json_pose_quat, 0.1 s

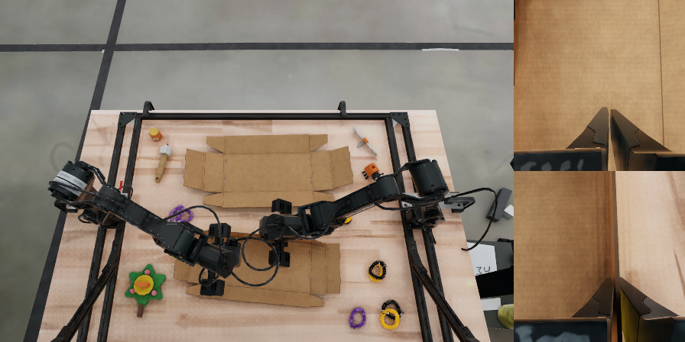R -57 -7 25, 3 59 -81, 100 -7 -1, 3. L -140 98 50, -4 -42 -91, -100 8 1, 1. Camera -301 6 1047, 41 1 -91, 0 -100 -1
{"right": {"position": [-0.057, -0.007, 0.025], "rotation": [0.215, -0.698, -0.646, -0.222], "gripper": 0.003}, "left": {"position": [-0.140, 0.098, 0.050], "rotation": [0.160, 0.665, -0.716, 0.143], "gripper": 0.001}}

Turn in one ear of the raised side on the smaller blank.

{"right": {"position": [-0.057, -0.008, 0.023], "rotation": [0.209, -0.699, -0.647, -0.222], "gripper": 0.000}, "left": {"position": [-0.129, 0.107, 0.052], "rotation": [0.153, 0.667, -0.716, 0.135], "gripper": 0.002}}
